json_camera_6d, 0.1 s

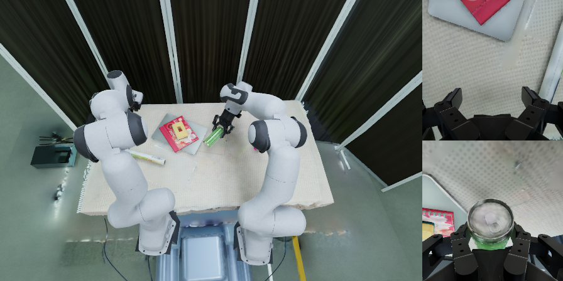R 42 -45 1339, -46 80 38, 75 58 -32, 54. L -448 -140 1305, -2 50 87, -7 86 -50, 85. Camera 1230, 2 -50 -87
{"right": {"position": [0.042, -0.045, 1.339], "rotation": [0.478, -0.136, 0.868, 0.748, 0.581, -0.321], "gripper": 0.054}, "left": {"position": [-0.448, -0.140, 1.305], "rotation": [0.998, 0.068, -0.020, -0.069, 0.863, -0.501], "gripper": 0.085}}

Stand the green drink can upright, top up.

{"right": {"position": [0.043, -0.044, 1.334], "rotation": [0.554, -0.279, 0.784, 0.747, 0.582, -0.320], "gripper": 0.054}, "left": {"position": [-0.448, -0.140, 1.305], "rotation": [0.998, 0.068, -0.020, -0.069, 0.863, -0.501], "gripper": 0.085}}
